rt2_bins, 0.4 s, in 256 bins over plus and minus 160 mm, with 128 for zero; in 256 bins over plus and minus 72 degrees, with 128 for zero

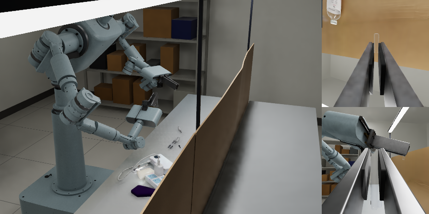R 388 -80 300, 8 88 47, 99 -10 1, 9. L 466 2 339, 89 -33 -30, 32 94 -9, 5. Camera 1001 -1676 867, -32 88 -34, 94 34 0

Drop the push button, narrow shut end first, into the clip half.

0 128 128 128 128 128 128 245 82 90 143 133 108 126 248
